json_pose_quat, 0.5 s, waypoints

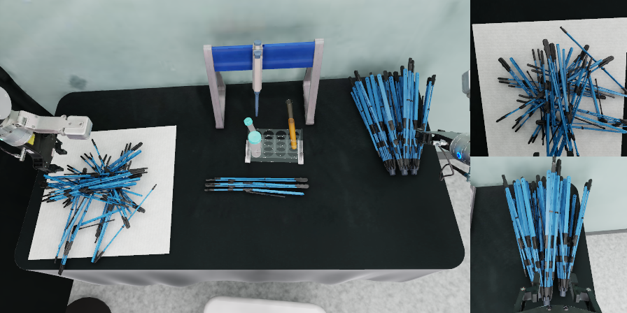R 531 -396 182, 64 -2 -77, -5 -100 -2, 40. L 460 493 207, 4 1 -100, -100 -5 -4, 37. Camera 152 -11 876, 42 10 -90, 3 -100 -9
{"right": {"position": [0.531, -0.396, 0.182], "rotation": [0.001, -0.940, 0.028, -0.340], "gripper": 0.040}, "left": {"position": [0.460, 0.493, 0.207], "rotation": [0.016, -0.724, 0.690, -0.010], "gripper": 0.037}}

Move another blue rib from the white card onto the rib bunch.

{"right": {"rotation": [0.001, -0.940, 0.028, -0.339]}, "left": {"position": [0.424, 0.540, 0.210], "rotation": [0.000, -0.726, 0.688, -0.002], "gripper": 0.038}}
